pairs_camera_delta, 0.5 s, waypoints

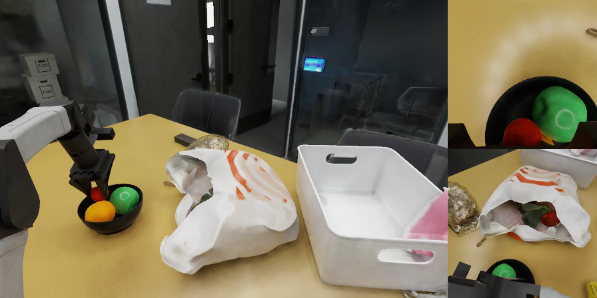R -353 126 675, 4 69 72, 100 -4 -2, 38. Camera 510, -2 -89 -46

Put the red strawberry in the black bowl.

position x=-5 y=+20 z=+22 rotation rx=+1.5 ry=-2.5 rz=+0.0 grip=-5
